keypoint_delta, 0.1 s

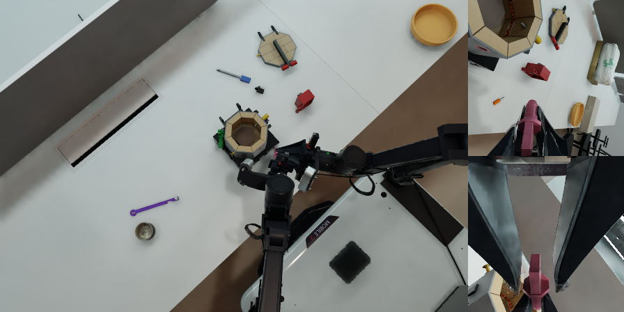R 105 977 225, -98 -10 17, 18 -82 55, 10. L 100 959 202, 9 58 81, 19 -81 55, 24. Camera 1200, -2 98 22, 100 2 0

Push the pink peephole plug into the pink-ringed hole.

R500495501501486506499503495 L500500500499503497501496502
